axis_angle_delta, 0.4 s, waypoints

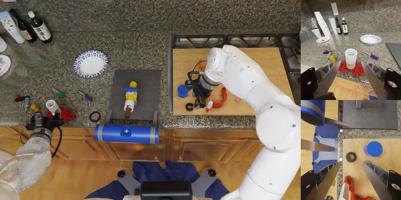R 482 -135 122, 1 26 -97, 100 -4 0, 55. L 446 507 139, 86 21 -47, 19 -98 -10, 59. Camera -12 0 1031, 49 6 -87, 0 -100 -7

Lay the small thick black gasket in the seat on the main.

right position: 0.1 0.9 -5.1; rotation: -0.08 -0.94 0.34 0.6; gripper: 5.6
left position: 0.0 0.0 0.0; gripper: 5.9
